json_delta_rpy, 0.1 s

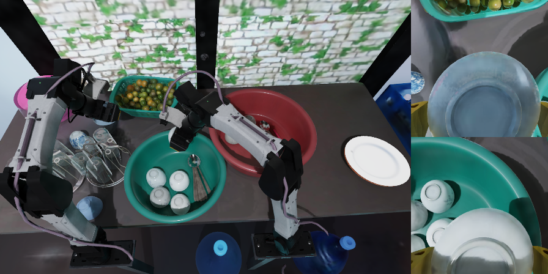R 337 35 211, 19 48 -85, 94 -33 2, 75. L 407 296 270, 45 -11 -88, -28 -96 -2, 85. Camera -125 -46 865, 57 -1 -82, -4 -100 -1

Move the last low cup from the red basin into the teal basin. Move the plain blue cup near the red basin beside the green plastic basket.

{"right": {"position": {"x": -0.9, "y": 8.3, "z": -24.5}, "rotation": {"roll": -0.2, "pitch": 0.2, "yaw": -3.0}, "grip": 0.36}, "left": {"position": {"x": 20.8, "y": 21.2, "z": -1.6}, "rotation": {"roll": 0.2, "pitch": -1.4, "yaw": 0.2}, "grip": 0.47}}
